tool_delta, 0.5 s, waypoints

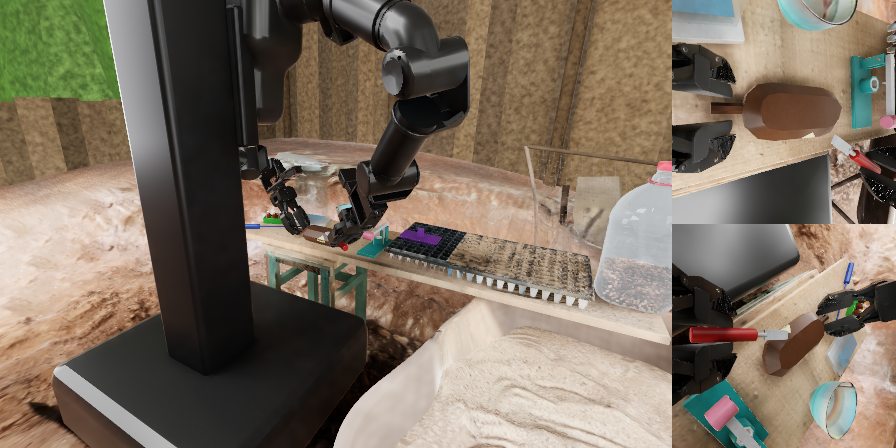R 13 389 979, -29 70 65, 91 0 41, 18. L -125 430 1192, 47 82 -33, -58 0 -82, 29. Camera 447, 0 32 95, 100 0 0

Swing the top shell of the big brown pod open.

R500500500500500500482 L499501500501500500471
